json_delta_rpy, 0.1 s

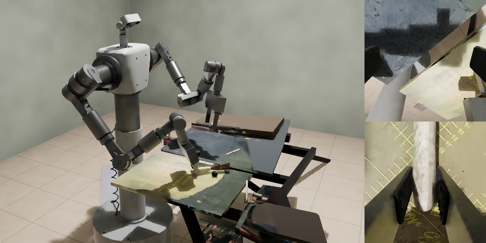R 463 -143 22, 28 20 -94, 61 -79 1, 22. L 464 115 189, -13 -11 -98, 62 -78 1, 94. Camera 956 -1672 876, -33 88 -34, 94 35 0

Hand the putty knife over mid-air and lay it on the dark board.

{"right": {"position": {"x": 0.3, "y": -1.0, "z": 4.5}, "grip": 0.00}}
